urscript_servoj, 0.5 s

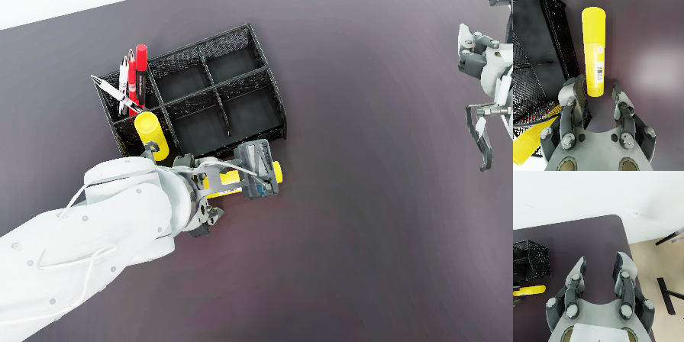R joints -75 -78 100 -113 -80 4 64, 522 -358 213, 82 -12 -56, -15 -99 -1, 51. L joints 12 -74 17 -70 44 -18 -31, 469 -2 24, 25 -35 -90, -96 2 -27, 45. Camera 221 0 914, 28 -8 -96, -26 -97 0
servoj([-1.3171, -1.3671, 1.7461, -1.9693, -1.4027, 0.0618, 1.1101]) # right
rq_move(147) # right
servoj([0.2156, -1.2866, 0.2883, -1.2256, 0.7668, -0.3131, -0.5432]) # left
rq_move(160) # left

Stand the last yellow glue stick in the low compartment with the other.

rq_move(148) # right
servoj([0.2255, -1.2963, 0.2934, -1.2160, 0.7748, -0.3036, -0.5431]) # left
rq_move(255) # left
